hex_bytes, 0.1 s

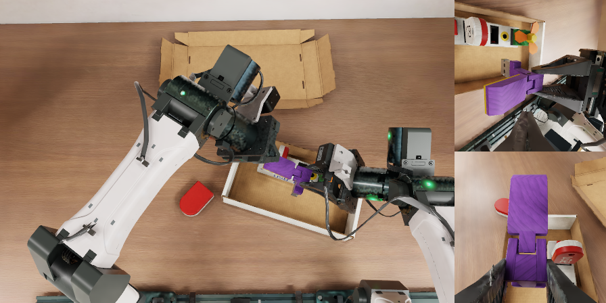R 149 692 205, -80 54 26, 32 2 95, 30. L 75 622 226, 63 77 -9, 74 -63 -22, 0. Camera 886, -1 94 35, 100 1 0

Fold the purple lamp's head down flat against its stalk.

800800800800800800CC58037F48118097F77F6FFF
